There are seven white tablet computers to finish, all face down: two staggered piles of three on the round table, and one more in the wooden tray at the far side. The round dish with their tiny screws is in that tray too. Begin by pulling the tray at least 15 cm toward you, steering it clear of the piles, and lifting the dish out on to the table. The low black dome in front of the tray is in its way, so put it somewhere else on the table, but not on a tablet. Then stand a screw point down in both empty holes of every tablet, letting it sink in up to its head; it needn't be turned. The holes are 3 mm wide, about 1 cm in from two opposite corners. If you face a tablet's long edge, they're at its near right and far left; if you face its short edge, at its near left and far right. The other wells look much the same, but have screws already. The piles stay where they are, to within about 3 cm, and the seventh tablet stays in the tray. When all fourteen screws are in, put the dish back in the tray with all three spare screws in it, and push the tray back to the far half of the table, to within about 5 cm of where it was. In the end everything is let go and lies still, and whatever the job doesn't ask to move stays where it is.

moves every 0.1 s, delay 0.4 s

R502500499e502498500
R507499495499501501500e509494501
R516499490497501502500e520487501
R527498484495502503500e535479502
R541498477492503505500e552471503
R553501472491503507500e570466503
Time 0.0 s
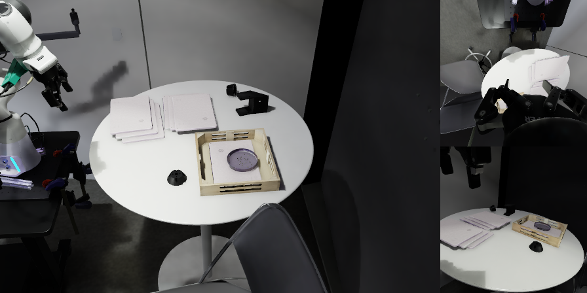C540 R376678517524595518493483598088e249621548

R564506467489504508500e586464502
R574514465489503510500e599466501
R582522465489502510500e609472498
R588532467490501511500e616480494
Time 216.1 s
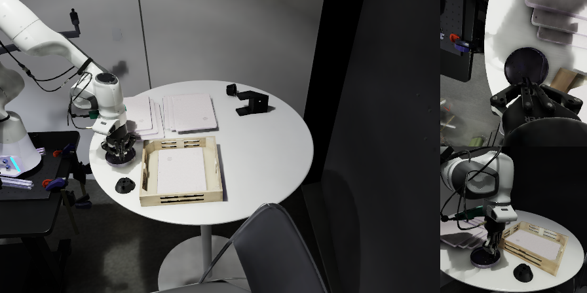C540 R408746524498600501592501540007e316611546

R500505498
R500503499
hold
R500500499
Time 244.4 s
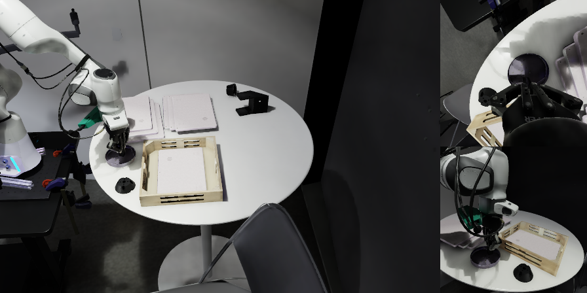C540 R407744527500600500532500595007e313610547

R506506499
R505506500
R505504500
R504502500
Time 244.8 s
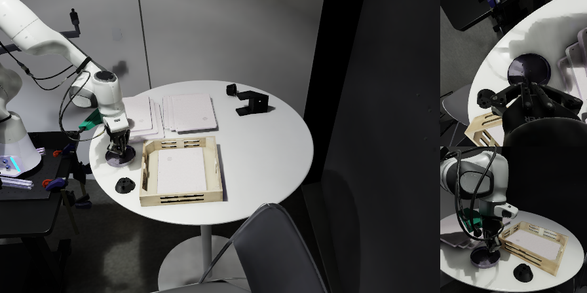C540 R407746527500600500532500595007e315610547

R504501500
R503500500
hold
hold
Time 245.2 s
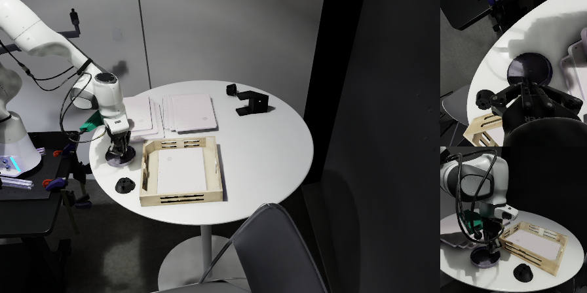C540 R408747527501600500532500595007e316611547

R499500501
hold
R499501501
hold
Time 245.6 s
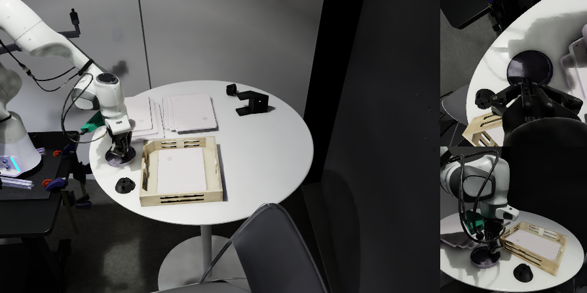C540 R409748527501600500532500595007e317611546

R499501501
R499501501
R499502501
R499502501
R499502501
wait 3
R500501500
hold
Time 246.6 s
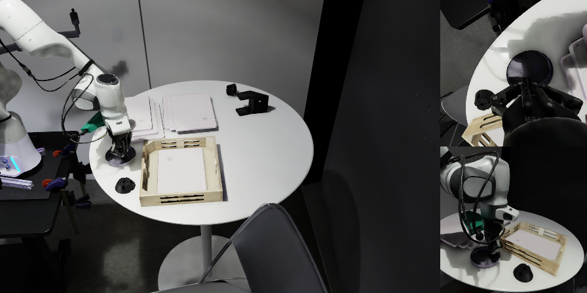C540 R409748527500600500533500594007e317611546

R499501500
R499502500
hold
hold
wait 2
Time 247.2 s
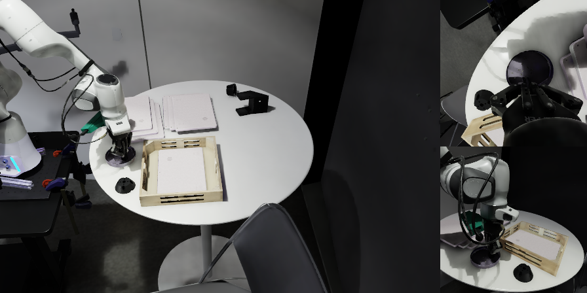C540 R409749527501600500533500595007e318611546

hold
hold
hold
R500501500500500500494
R500501500500500500494
R500501500500500500495
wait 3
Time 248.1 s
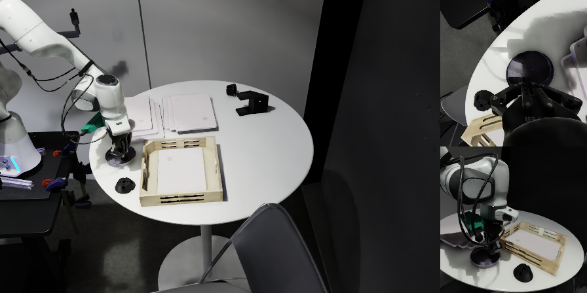C540 R409749527501600500533500595004e318611546

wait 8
R500500500
R500499500
R500492500499501499498
R500486500499502498498
R501477510498504496498
R501469521497507494498
R501468534497509494498
R500471543497510495498
R499475546496510496498
R498479546496510497498
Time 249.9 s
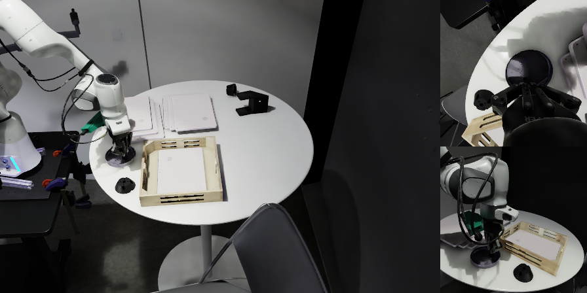C540 R410748528502600500534500594002e317611547

R499482545496510497498
R499483544497511498498
R499485530497508498498
R499485530497508498498
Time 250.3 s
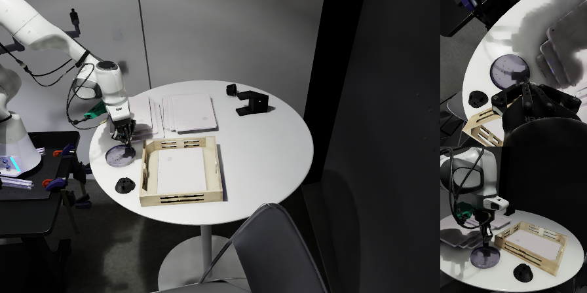C540 R412742541506600498542499591002e312610550

R500484531497509498498
R502483538496510498498
R502483530496508499498
R503482532495507498498
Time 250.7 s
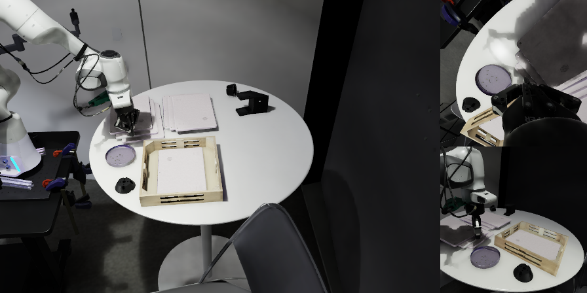C540 R412740555508600497550498587002e310609553

R503482532495508497498
R503482535494509497498
R503481540491508494498
R504481541488507491498
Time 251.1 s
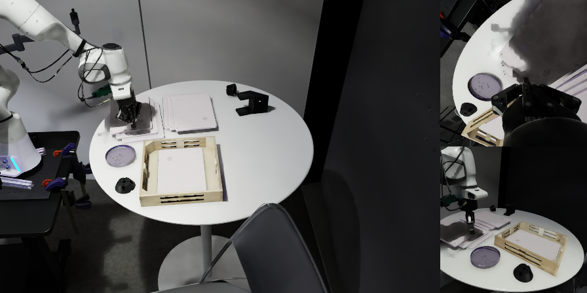C540 R413739567510599496556498583002e309609555

R504482534488506490498
R504482534487505488498
R506482533485505486498
R507483526486505487498
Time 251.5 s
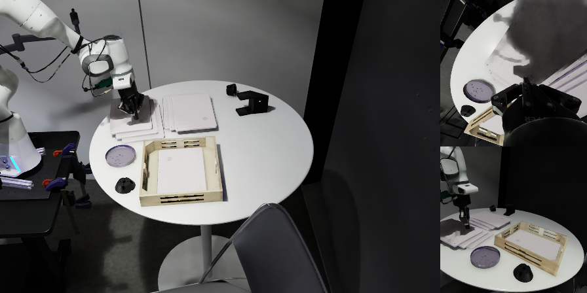C540 R414737579515599491561498579002e309609557

R508483530485505486498
R510482532484505485498
R511483527486505486498
R512483532486505485498
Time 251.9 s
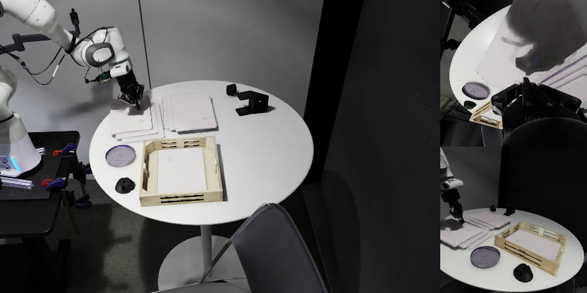C540 R413734592526595480563499578002e308609559

R514482534484506483498
R515483529486505485498
R516483534485505483498
R517482535485505483498
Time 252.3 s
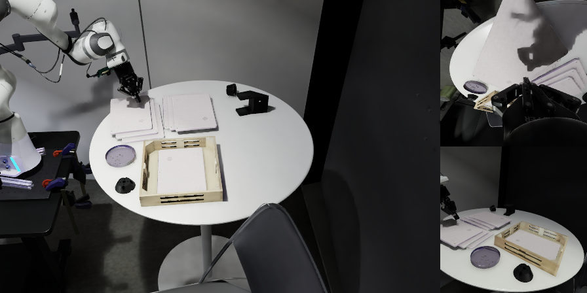C540 R413732602537587469564500576002e310610562

R517482531486505484498
R516486531487505484498
R517488527487505484498
R517489524488505484498
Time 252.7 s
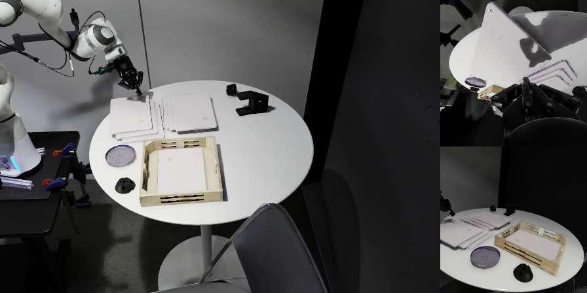C540 R413730613547577457566501575002e316613567

R516489519490505487498
R515492514492505488498
R515493509493505489498
R515493505493504489498
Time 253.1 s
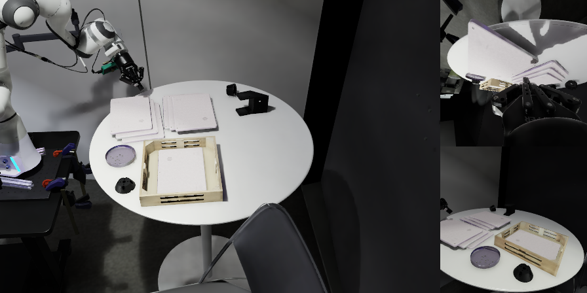C540 R414729622555565448568502574002e325617573

R514493504494504490498
R513492502495504491498
R513492501496503492498
R513489499497503492498
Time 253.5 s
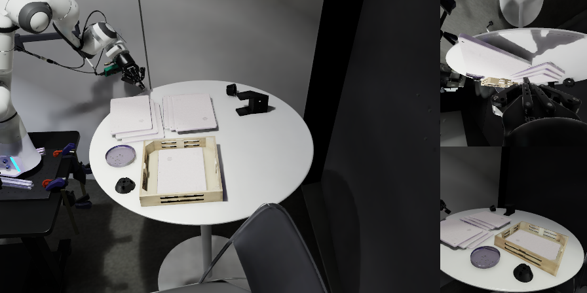C540 R414731627558558442570502572002e331622578

R513487498497502492498
R512485498497502493498
R512483498497502493498
R511482499497502493498
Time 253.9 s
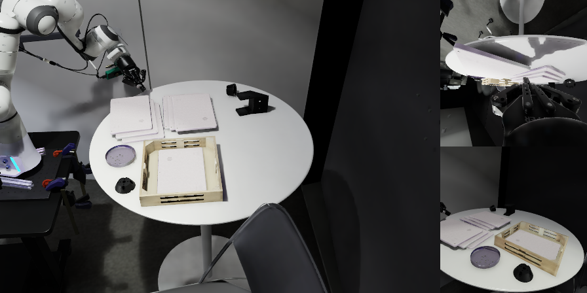C540 R415735628558555440571503571002e334625581

R511481499497502493498
R511481499497502493498
R511482498497502493498
R510485499498501494498
